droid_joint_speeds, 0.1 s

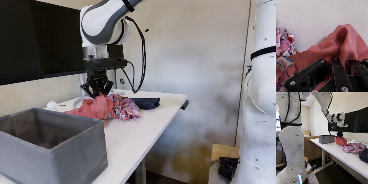R joints -2 0 5 -123 -1 124 26, 542 32 106, 1 0 -100, 36 93 0, 10. Camera 129 510 287, 44 -87 -22, -90 -44 -3

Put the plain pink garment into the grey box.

[0.03, 0.19, 0.03, 0.80, -0.02, -0.61, 0.05, 1.00]
